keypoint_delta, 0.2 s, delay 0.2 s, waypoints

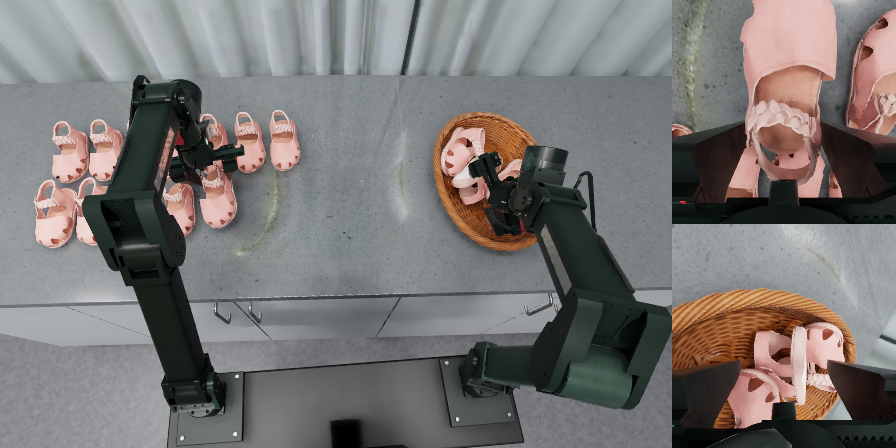R 299 714 399, -13 81 56, -44 -56 70, 83. L -261 740 443, 7 100 1, -98 7 -19, 59. Camera 823, 0 91 41, 100 0 0

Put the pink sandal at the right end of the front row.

R502512501521497508504494507 L500514497492496502482505491
